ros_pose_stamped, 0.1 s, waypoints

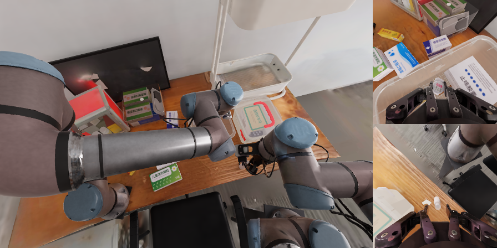R 236 -215 130, 0 1 -100, -89 46 0, 52. L 395 11 97, 6 29 -95, 98 -20 0, 31. Camera 73 1 755, 44 11 -89, 14 -99 -6
right_pose: {position: {x: 0.2356, y: -0.2155, z: 0.1303}, orientation: {x: -0.520, y: 0.854, z: 0.001, w: 0.003}}
right_gripper: {position: 0.0521}
left_pose: {position: {x: 0.3955, y: 0.0111, z: 0.0969}, orientation: {x: -0.767, y: -0.623, z: -0.117, w: 0.096}}
left_gripper: {position: 0.0308}

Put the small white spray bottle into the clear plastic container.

right_pose: {position: {x: 0.2335, y: -0.2147, z: 0.0724}, orientation: {x: -0.521, y: 0.854, z: 0.002, w: 0.002}}
right_gripper: {position: 0.0522}
left_pose: {position: {x: 0.3955, y: 0.0110, z: 0.1009}, orientation: {x: -0.766, y: -0.624, z: -0.117, w: 0.096}}
left_gripper: {position: 0.0483}
